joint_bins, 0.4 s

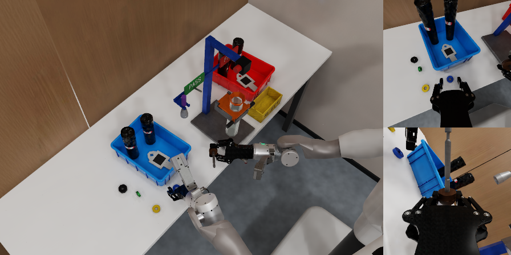R joints 24 4 -48 -54 -43 -16 -19, 536 103 82, 76 65 0, 31 -37 88, 30. L joints -22 45 36 -87 -57 35 8, 544 272 52, 68 -18 -71, -26 -97 0, 47. Camera 168 610 1183, 37 -40 -84, -73 -68 0

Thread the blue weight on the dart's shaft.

116 114 163 132 223 93 187 0 128 128 128 128 128 128 128 171
